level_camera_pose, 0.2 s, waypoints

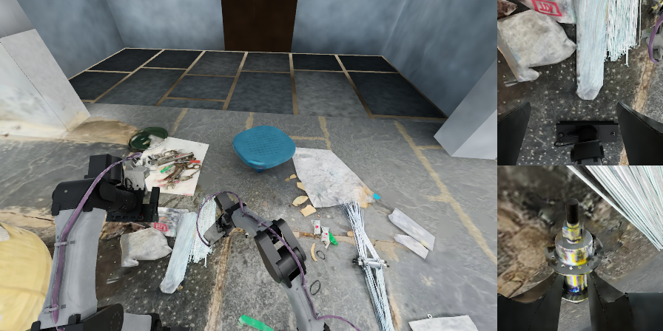R -96 849 476, -31 91 26, -70 -41 59, 23. L -332 556 323, 2 89 46, 100 -1 -3, 87. Camera 876, 0 71 70, 100 0 0
R476712369469591526430459559023 L417639331502589546600499497087

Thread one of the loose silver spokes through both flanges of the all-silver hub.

R476712369469592525429460558000
